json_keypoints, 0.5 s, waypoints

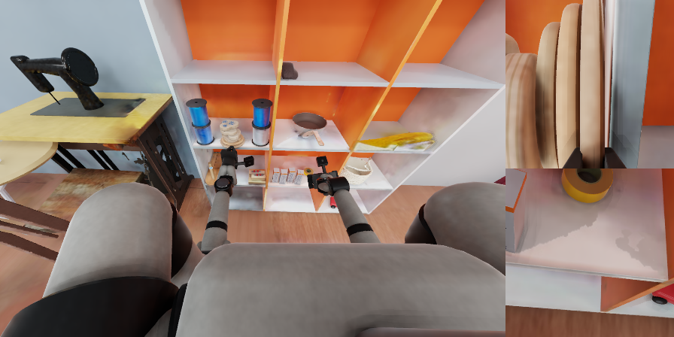R 586 -280 -119, 73 -14 -67, 2 -97 22, 89. L 663 158 7, 100 -3 -1, -1 0 -100, 9. Base. Camera 61 58 489, 70 0 -72, 0 -100 1
{"right": {"points": [498.3, -262.9, -38.7, 585.1, -226.6, -131.0, 587.0, -332.6, -106.8]}, "left": {"points": [542.6, 161.3, 8.2, 662.4, 157.7, -7.5, 662.7, 157.8, 21.2]}, "base": [0.0, 0.0, 0.000]}

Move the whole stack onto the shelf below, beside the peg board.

{"right": {"points": [498.7, -261.7, -38.7, 585.3, -226.4, -131.5, 586.9, -332.3, -106.4]}, "left": {"points": [534.6, 168.0, 25.3, 654.3, 165.7, 12.9, 654.7, 165.7, 32.9]}, "base": [-0.5, 0.4, 0.000]}
